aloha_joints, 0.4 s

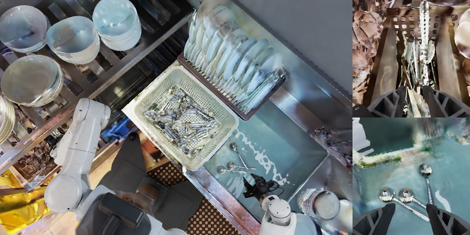R joints 4 7 -29 -90 46 7 49, 352 -427 182, 38 45 -81, 77 -64 0, 41. L joints 0 -75 126 -124 103 -19 -48, 91 545 101, 11 63 -76, 97 -22 -5, 21. Camera 233 -88 1367, 19 9 -98, 45 -89 0
[0.008, -1.310, 2.193, -2.172, 1.803, -0.329, -0.838, 0.26, 0.075, 0.121, -0.502, -1.569, 0.802, 0.129, 0.852, 0.49]

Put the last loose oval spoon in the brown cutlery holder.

[-0.038, -1.362, 2.120, -2.278, 1.627, -0.452, -0.886, 0.27, 0.075, 0.121, -0.502, -1.569, 0.802, 0.129, 0.852, 0.49]
